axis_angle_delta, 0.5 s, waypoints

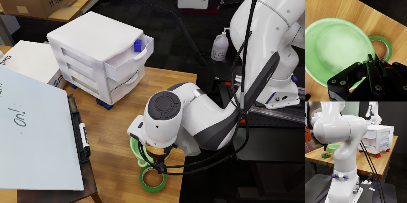R 506 371 111, 3 -12 -99, -24 96 -13, 8. Camera 516 707 789, 1 -67 -74, -100 -1 0

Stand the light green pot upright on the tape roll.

position: 0.2 7.5 -1.8; rotation: 0.06 0.09 -0.99 3.5; gripper: 0.0
